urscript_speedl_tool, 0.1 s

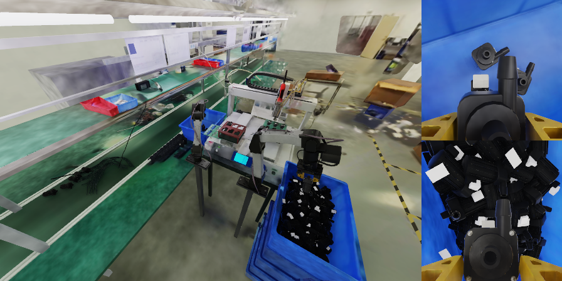R 494 616 439, 29 95 -11, 75 -29 -60, 39. L -123 821 1335, -22 85 48, 75 -16 64, 41. Camera 1052, 0 64 77, 100 0 0

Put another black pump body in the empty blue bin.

speedl(in_tool([-0.132, 0.006, 0.063, 0.15, -0.19, 0.01]), a=5) # right
rq_move(179) # right
speedl(in_tool([-0.030, -0.001, 0.067, 0.00, 0.00, 0.00]), a=5) # left
rq_move(182) # left
